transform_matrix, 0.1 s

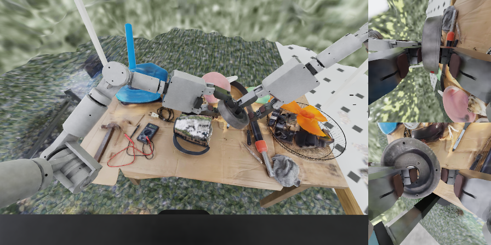R 527 -257 918, -1 57 -82, -1 -82 -57, 64. L 529 -200 969, 0 -94 -34, 0 34 -94, 15. Base. Head 0 52. Camera 62 -2 1461, 62 0 -79, 0 -100 0
right matrix: 1.000 -0.006 -0.008 0.527 0.000 -0.818 0.575 -0.257 -0.010 -0.575 -0.818 0.918; gripper: 0.064
left matrix: -1.000 -0.003 0.001 0.529 -0.002 0.344 -0.939 -0.200 0.002 -0.939 -0.344 0.969; gripper: 0.015
base: 0.000 0.000 0.000
head: 0.000 0.909

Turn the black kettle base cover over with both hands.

right matrix: 1.000 -0.007 -0.007 0.527 -0.002 -0.822 0.569 -0.259 -0.010 -0.569 -0.822 0.917; gripper: 0.063
